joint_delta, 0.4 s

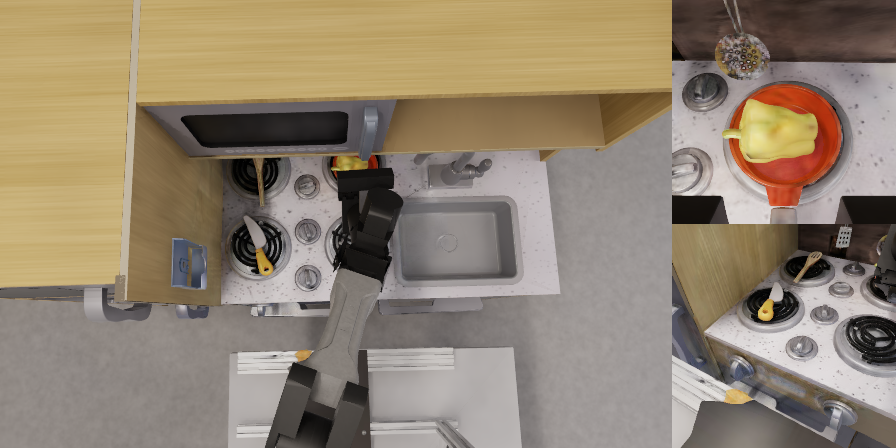R joints -22 105 61 -2 -18 -15, 427 -128 63, 74 3 -67, 1 -100 -3, 16. Camera 225 -72 995, 18 -1 -98, -6 -100 0

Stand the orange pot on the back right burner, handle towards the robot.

R515531520511540516484
